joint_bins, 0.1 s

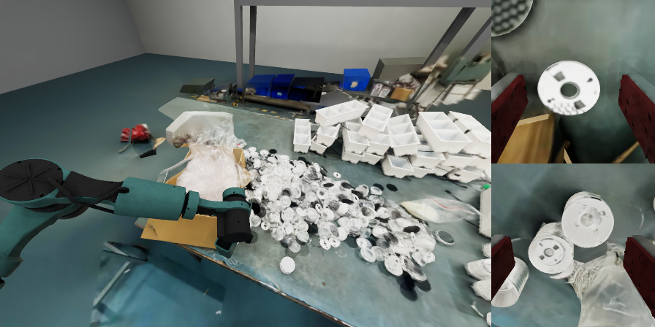R joints 51 1 140 84 -87 67 -27, 488 -705 138, 0 0 -100, 36 -93 0, 56. L joints -42 105 30 -74 -106 63 31, 586 34 19, 1 3 -100, -91 42 0, 45. Base. Camera 389 -1 601, 70 0 -72, 0 -100 0

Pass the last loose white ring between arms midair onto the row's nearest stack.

128 128 128 128 128 128 128 165 128 128 128 128 128 127 128 129 128 128 128
